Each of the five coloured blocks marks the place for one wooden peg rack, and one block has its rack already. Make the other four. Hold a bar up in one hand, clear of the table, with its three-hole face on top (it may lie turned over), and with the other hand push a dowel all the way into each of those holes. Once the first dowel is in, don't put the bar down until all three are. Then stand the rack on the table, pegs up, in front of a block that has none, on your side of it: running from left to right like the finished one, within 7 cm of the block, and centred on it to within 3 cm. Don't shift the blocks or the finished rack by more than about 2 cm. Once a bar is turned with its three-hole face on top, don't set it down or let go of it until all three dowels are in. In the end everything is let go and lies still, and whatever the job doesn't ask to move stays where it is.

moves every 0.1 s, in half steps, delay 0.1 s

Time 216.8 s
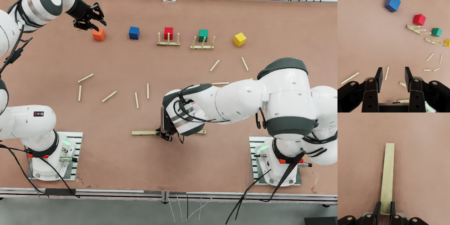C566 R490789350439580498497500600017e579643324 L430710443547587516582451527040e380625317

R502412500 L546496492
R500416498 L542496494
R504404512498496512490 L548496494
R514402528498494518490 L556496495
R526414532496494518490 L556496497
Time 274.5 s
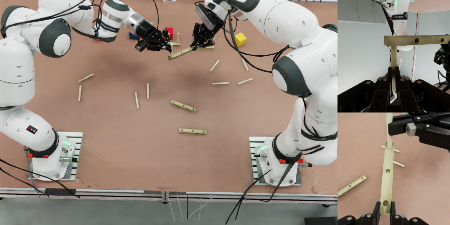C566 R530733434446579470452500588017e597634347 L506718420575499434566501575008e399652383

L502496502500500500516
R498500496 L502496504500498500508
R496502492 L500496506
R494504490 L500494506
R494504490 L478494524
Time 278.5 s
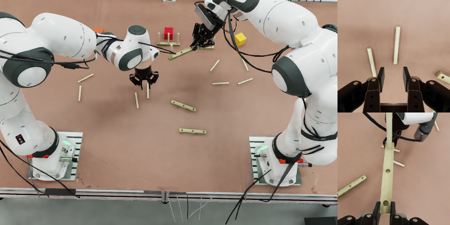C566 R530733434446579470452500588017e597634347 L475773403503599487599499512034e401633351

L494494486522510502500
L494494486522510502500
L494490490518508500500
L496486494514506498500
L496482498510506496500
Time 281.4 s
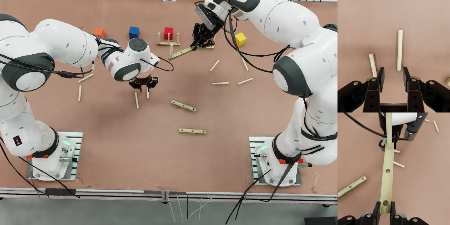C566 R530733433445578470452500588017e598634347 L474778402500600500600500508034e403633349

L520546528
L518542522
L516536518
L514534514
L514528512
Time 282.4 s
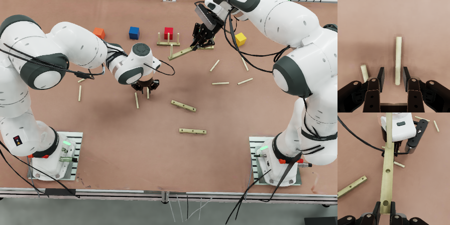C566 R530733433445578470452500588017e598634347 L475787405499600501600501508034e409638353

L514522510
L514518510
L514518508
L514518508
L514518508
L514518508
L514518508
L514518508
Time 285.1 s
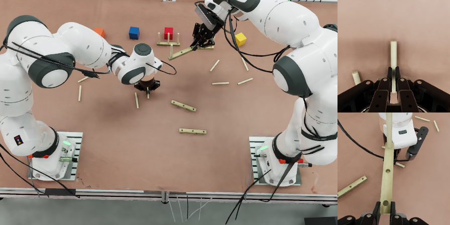C566 R530733433445578470452500588017e598634347 L477791407500600499600500507008e412640356

L496500498500500500492
L496500498
L496500498
L496500498
L496500498
L496500498
L496500498
L496500498
L496500498
L496500498
L496500498
L496500498
L496500498
L496500498
L496500498
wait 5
L500470500
L500440504498500500492
L500412506496500498492
L502392520488496492492
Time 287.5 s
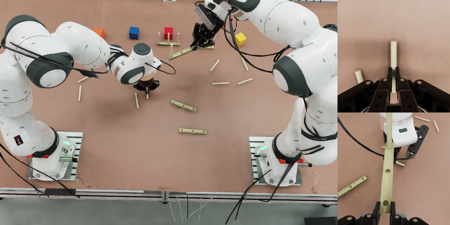C566 R530733433445578470452500588017e598634347 L476789406500600499600500507008e410639355

L504384532480494486492
L504404532482494486492
L508410544476492482492
L514416550472490480492
L518432544474492484492
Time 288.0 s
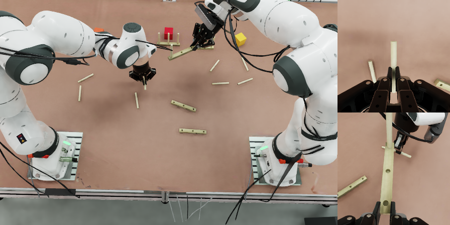C566 R530733433445578470452500588017e598634347 L474772410508599487599493511008e400633354

L519428552472490482492
L521424554470488480492
L524434546474492482492
L523428554472492480492
L527424556468490478492
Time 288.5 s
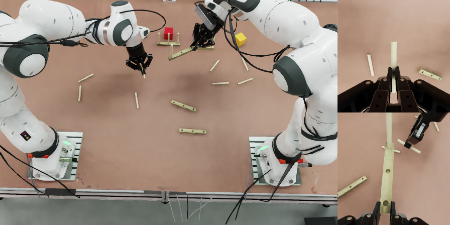C566 R530733433445578470452500588017e598634347 L473760418521593470597484520008e396633357

L528440548474492482492
L531438556472490480492
L535434556466490478492
L534450546472492484492
L536444550470492482492
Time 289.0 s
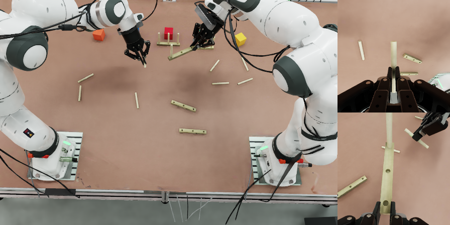C566 R530733433446578470452500588017e598634347 L475747423536582456592476531008e394634362

L542436550468490480492
L540450540474494484492
L542442542472492482492
L548434540466490480492
L542448532472492484492
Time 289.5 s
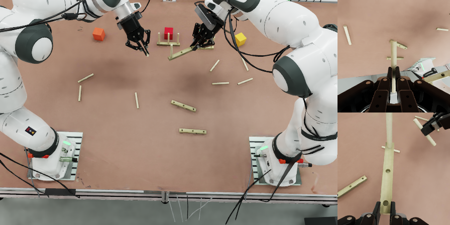C566 R530733434446578470452500588017e597634347 L479736428549568445586470541008e394638369

L546444532470492484492
L556436531466490484492
L550446524470492488492
L554442523468492488492
L560436521464490486492
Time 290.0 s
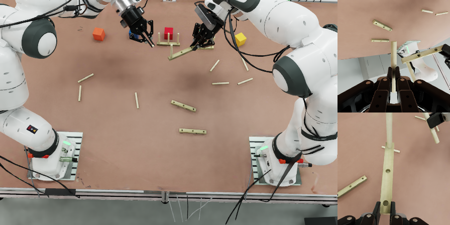C566 R530733434446578470452500588017e597634347 L486724431561550438579467551008e393642375

L552446519468492488492
L554442519466492488492
L558436519464490486492
L550444516468492488492
L554444513468494486492
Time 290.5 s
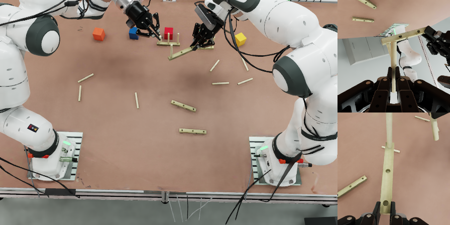C566 R530733434446578470452500588017e597634347 L495713432570530435571468562008e394645379

L560442511466494486492
L566452501468494488492
L568468491472496492492
L566490481480500496492
L566504475486500500492
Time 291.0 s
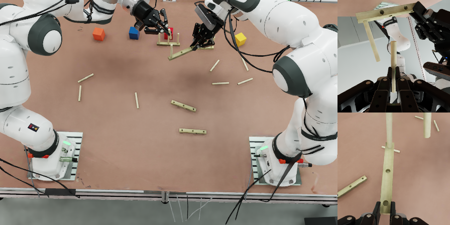C566 R530733434446578470452500588017e597634347 L505704430576512436565471570008e395647381

L564518473492500504492
L562524473494500506492
L548520480496500506492
L536522488496498506492
L528524496496498506492
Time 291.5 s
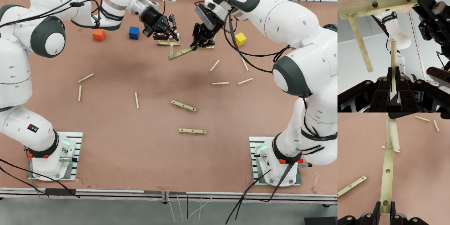C566 R530733434446578470452500588017e597634347 L514705424575509435565472571008e397648381

L522530500496498504492
L520532502
L520526502
L518526504
L518526504
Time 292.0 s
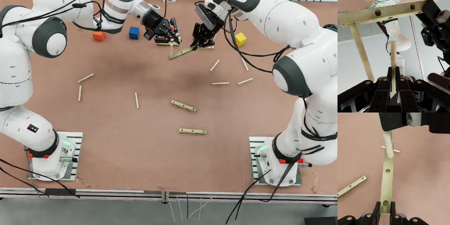C566 R530733434446578470452500588017e597634347 L515709423575508435565474572008e398649382

L518524504
L518526504
L518528504
L518526504
L516522502
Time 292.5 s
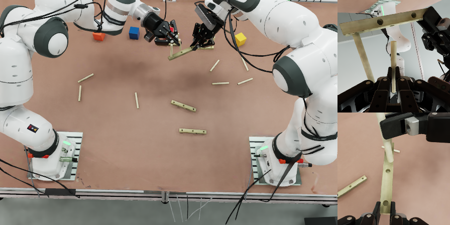C566 R530733434446578470452500588017e597634347 L515712423576508435565474572008e399650382

L516516502
L516512502
L516510502
L516510502
L516508504
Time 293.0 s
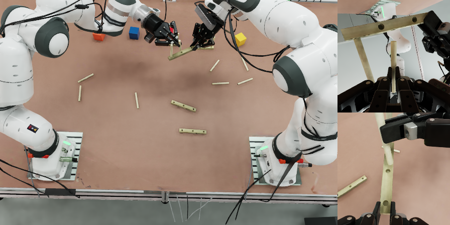C566 R530733434446578470452500588017e597634347 L515713423576508435564474572008e399651383

L512506504
L508502508
L504500510
L504498510
L504498510
L504498510
L504498510
L502500508
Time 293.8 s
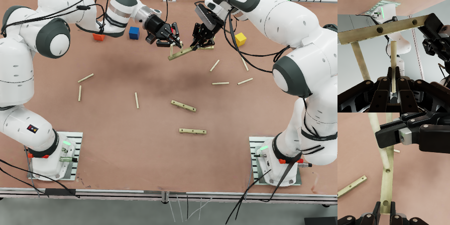C566 R530733434446578470452500588017e597634347 L517714423576509435564474572008e400651383

L502500506
hold
hold
hold
hold
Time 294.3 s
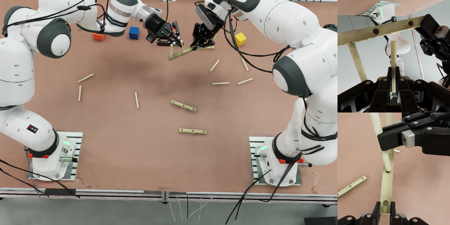C566 R530733434446578470452500588017e597634347 L517714424576509435564473572008e400652383

L498504500
L498510502498500504492
L498510502
L500510502
L500508500498500504492
L500508500
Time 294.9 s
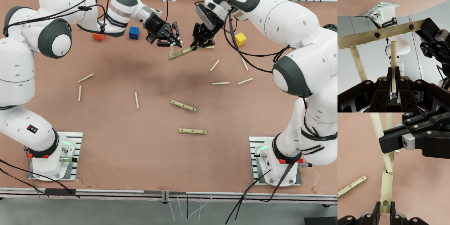C566 R530733434446578470452500588017e597634347 L517715424576509435564474572008e400652384

L500508500
L502508500500500506492
L500508502
L500508502
L500508500
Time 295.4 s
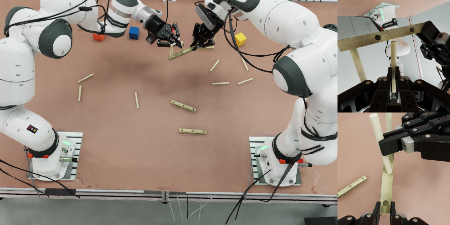C566 R530733434446578470452500588017e597634347 L517716424576509436564475572008e401653384

L498508500
L498510500
L498510500
L498510500
L498508500
L498508498
L498508498
L498508498
L498508498
L498508498
L498508496
L496508494
L496508494
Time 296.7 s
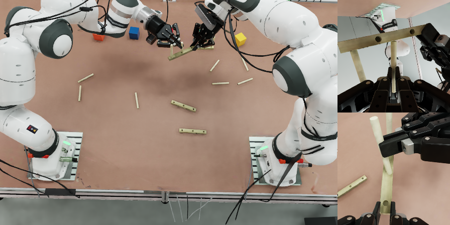C566 R530733434446579470452500588017e597634347 L518717424576510436564476573008e401653384

L494508492
L494508490
L494510490
L494510488
L492510488
L492510486
L492510486
L492510488
L492510488
L492510488
L492510488
L492510488
L492510488
L492508488
L494508490
R502496504 L494506490
R502494504 L494504492
R502494504 L494504492
R502494504 L494504492
R500494504 L494504492
R500494504 L494504492
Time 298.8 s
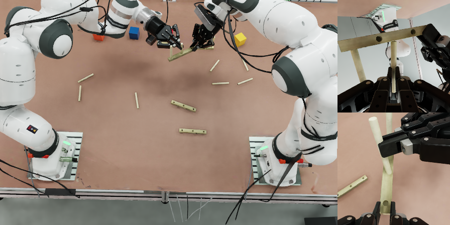C566 R530733433446579470452500588017e597634347 L517718423576510435565477572008e401653384

R500494504 L496504494
R500494502
R502496504 L498494498
R502496504 L498494500
R502496504 L498494500
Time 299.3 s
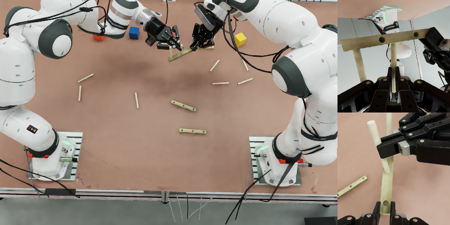C566 R530733433446579470452500588017e597634347 L517719422576511436565477572008e401652383

R502496502 L498494498
R502496502 L498494498
R502496502 L498494498
R502496502 L498494498
R502496502 L498494498
R502496502 L498494502492500498492
R502498502 L498494506486500498492
R502498502 L498494510480502500492
R502498502 L500494512472502500492
R502498504 L500494516468502500492
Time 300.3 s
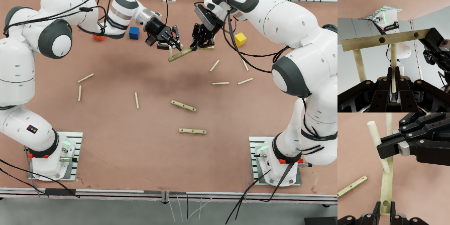C566 R530733433446579470452500587017e597634347 L517719422576511436565478573008e401653383

R502498506 L500496520464502500492
R502498506 L500496522462502498492
R502498506 L500498524462502498492
R502498506 L500498520470502498492
R502498506 L500500518476504498492
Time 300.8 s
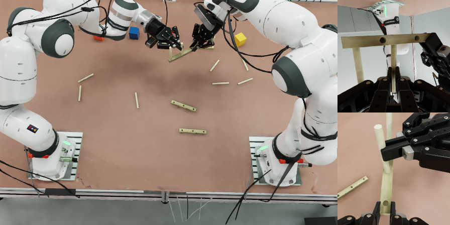C566 R530733433446578469451501587017e597634347 L517719424576504435565489575008e401656386

R502498506 L500498516482504498492
R502498506 L500498516486504498492
R502498506 L500498514486502496492
R502498506 L500498514488502496492
R502498506 L500500514488502496492
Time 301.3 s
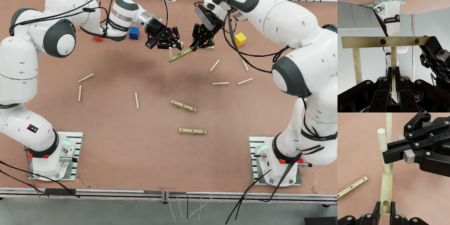C566 R530733433446578469451501587017e597634347 L517720424576502435565492575008e401657387

R502498506 L500500514488502496492
R502500506 L500500514488502496492
R502500504 L500500514488502496492
L500500512488502496492
L500500512488502496492
L498500510488502496492
L498500510488502496492
L500500510488502496492
L500500510488502496492
L500500510488502496492
L500500510486502498492
L500500510486502498492
L500500510486502498492
L500500510486502498492
L498500510486502498516
L498500510486502498516
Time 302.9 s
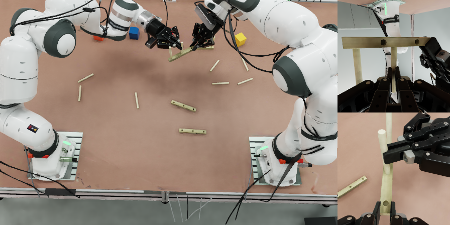C566 R530733434446578470452500588017e597634347 L517720425576502435565492576008e401658388

L498500510486502498516
R498502494 L498498510488502496508
R492506484 L498490512490502496500
R492508484 L498488514492502496500
R492508484 L478488534492502496500
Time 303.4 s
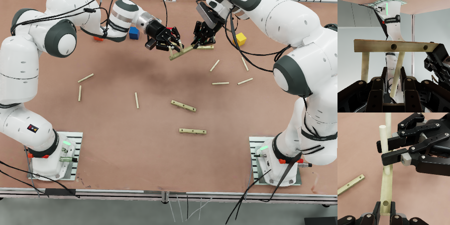C566 R531732436445579472453499588017e598634347 L517722425576501435565494575024e401659389

R492508484 L457490552492502496500
R492508484 L433490565492502496500
R494510484 L415492573494502496500
R494510484496496498490 L421490569
R494510484496496498490 L421494555502504500500
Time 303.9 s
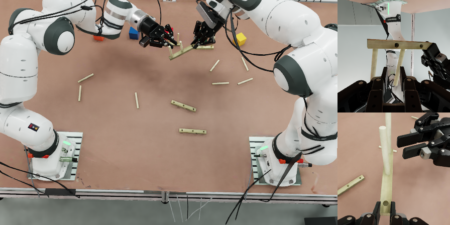C566 R531731436444578472454498589017e598633347 L508722431576499435565495576024e398660391

R494510484496496498490 L422500539508506504500
R494510484 L448498525508506502500
R494510484 L456506506518508506500
R496510488 L462516484528512510500
R498510492 L462526466538514516500
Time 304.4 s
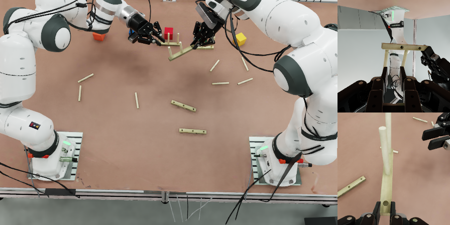C566 R530732434445578471453499588017e598633347 L495726435573505432568495573024e394660392

R502508498 L464532456544514520500
R504508500 L467538448548512522500
R504508502 L467538442548512522500
R504508502 L465540440548512522500
R504508502 L463540440548512522500
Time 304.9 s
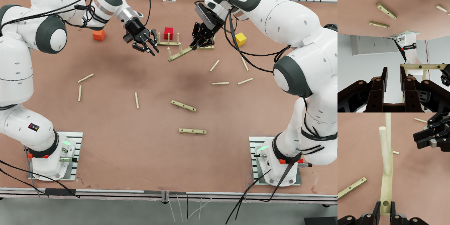C566 R529732433445578470452500588017e598634347 L488736427563532429577489563024e395651385

R504508502 L461542442548512522505
R504508502 L459542442548512522505
R504508502 L459542442548512522506
R504508502 L459540444548514522500
R502508502 L459540444548514522500
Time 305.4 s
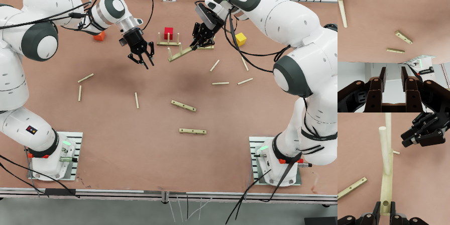C566 R530732433445578470452500588017e598634347 L481748415548561437585486551029e395640372

R502506502 L459538444548514522500
L459538444546514520500
L459538444546514520500
L461538446546512522500
L463536446546510522500
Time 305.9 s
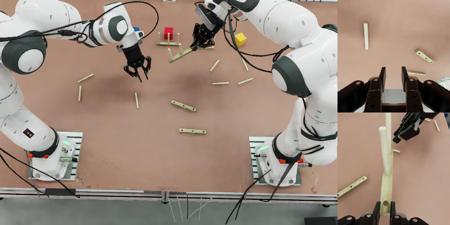C566 R530733433446578470452501588017e597634347 L473759405530583454592487537029e394632358

L465536446544508524500
L467534444544508522500
L478516462532504514500
L480514466530504512505
L480510474528502512505
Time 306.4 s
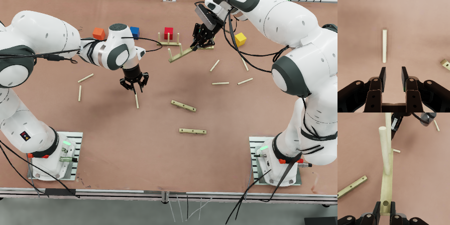C566 R530733433446578470452501588017e597634347 L466769394513596475597493525029e392628348

L482512478528502512505
L492504482520498508500
L496500482516498504500
L498498488516498504500
L498496490516498504500
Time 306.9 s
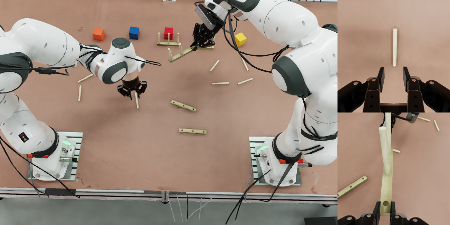C566 R530733434446578470452501588017e597634347 L462774390504599488598498519034e391628344

L500496490514496504500
L502494490514496502500
L502494492512496502500
L502494492512496502500
L504492494512496500500
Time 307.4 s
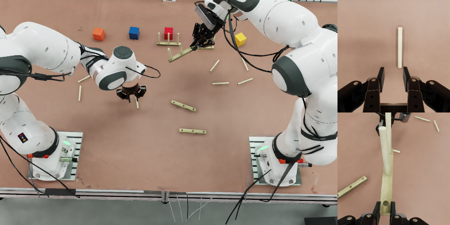C566 R530733434446578470452500588017e597634347 L460777387500600495599501516034e391627343

L506488496508494498500
L508484500506494498500
L510482504504494498500
L510480506504494496500
L512482506504492496500
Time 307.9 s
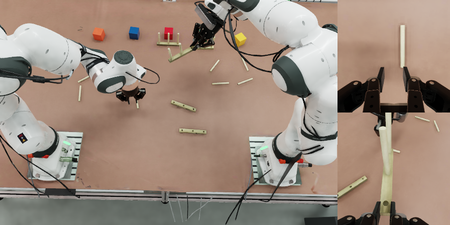C566 R530733434445578470452500588017e597634347 L459778386498600498599502515034e391627343

L512482504504492496500
L510482504504492496500
L510482504504494498500
L510482504504494498500
L512482504504492496500
L512482504504492496500
L512482504504492496500
L512482504502492496500
L512482504502494496500
L512482504502494496500
L512482504502494496500
L512482504502494496500
L512482504502494496500
L510484504502494498500
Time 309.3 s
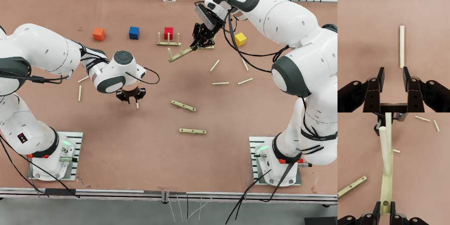C566 R530733434446578470452500588017e597634347 L460777386499600498599502516034e391627342

L508488502502494498500
L504494500
hold
hold
hold
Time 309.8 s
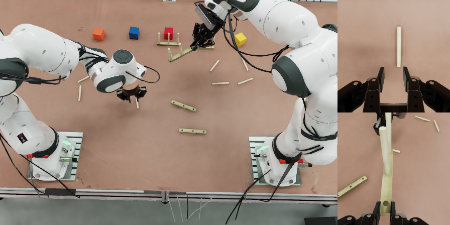C566 R530733434446578470452500588017e597634347 L461775387500600500598500517034e390627341

hold
hold
hold
hold
hold
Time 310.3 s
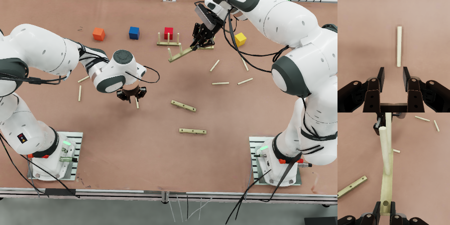C566 R530733434446578470452500588017e597634347 L461775386500600500598500518034e390627341

L506522516
L512538526
L516550532
L518560532
L522562530
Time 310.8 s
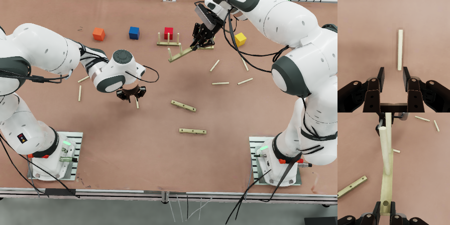C566 R530733434446578470452500588017e597634347 L460778388500600500598500519034e392628343

L522558526
L522548522
L520540518
L518536516
L516532514
